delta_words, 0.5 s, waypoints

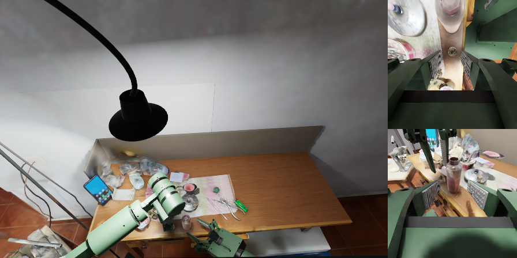R -7 834 258, -68 50 54, 62 0 78, 59. L -110 838 284, 1 100 0, 5 0 -100, 40. Base. Camera 903, -1 70 71, 100 1 0

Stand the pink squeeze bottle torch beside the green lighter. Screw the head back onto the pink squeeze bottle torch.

R left 29 down 18 away 22 tipaway 0 open 2 L left 1 down 43 near 2 tipaway 0 open 2 B500500500
